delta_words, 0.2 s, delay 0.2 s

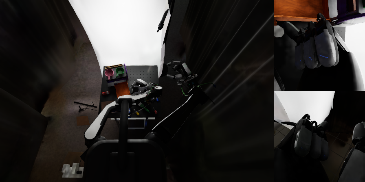R 219 894 633, -96 -28 -5, -5 34 -94, 60, tips 35 113 72, 37 29 79, 23 74 6, 39 72 -7, 54 70 -19. L -39 1108 547, -40 84 -37, -35 24 91, 17, tips 34 -96 74, 35 -51 75, 19 -74 13, 34 -73 -1, 48 -73 -14. Camera 1163, -1 89 46, 100 1 0

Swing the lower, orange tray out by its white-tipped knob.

R right 0 tipaway 0 open 6t500500500i500501500 L right 7 down 2 away 2 tipaway 1 cw 1 tipright 1 close 7t501500500
